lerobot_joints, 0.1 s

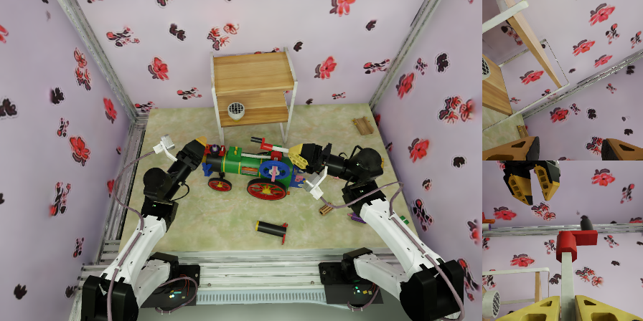R joints 15 61 43 30 -56 -82, 262 -91 364, 31 94 12, -7 -10 99, 7. L joints -14 56 32 37 22 -67, 324 168 341, 80 -56 20, -41 -28 87, 39. Camera -129 44 961, 53 1 -85, -1 -100 -2
{"right_j1.pos": 15.5, "right_j2.pos": 60.7, "right_j3.pos": 43.0, "right_j4.pos": 30.2, "right_j5.pos": -55.6, "right_j6.pos": -82.3, "right_grip.pos": 8, "left_j1.pos": -14.0, "left_j2.pos": 56.0, "left_j3.pos": 32.2, "left_j4.pos": 37.0, "left_j5.pos": 22.4, "left_j6.pos": -67.2, "left_grip.pos": 42}

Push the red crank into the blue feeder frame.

{"right_j1.pos": 10.1, "right_j2.pos": 56.3, "right_j3.pos": 33.0, "right_j4.pos": 37.5, "right_j5.pos": -65.2, "right_j6.pos": -86.3, "right_grip.pos": 0, "left_j1.pos": -10.7, "left_j2.pos": 59.5, "left_j3.pos": 32.4, "left_j4.pos": 42.1, "left_j5.pos": 33.5, "left_j6.pos": -61.7, "left_grip.pos": 41}
